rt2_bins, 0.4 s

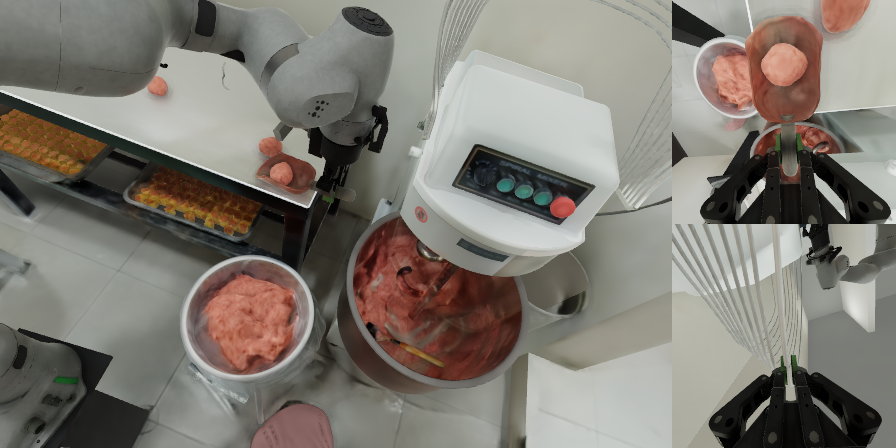R 546 -493 1192, 34 93 9, -89 30 34, 10. L 446 40 849, 0 0 -100, 99 -14 0, 23. Camera -14 7 1423, 56 0 -83, 24 -96 16

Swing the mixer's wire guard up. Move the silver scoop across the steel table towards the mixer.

0 128 128 128 128 128 129 255 128 128 128 128 128 128 254
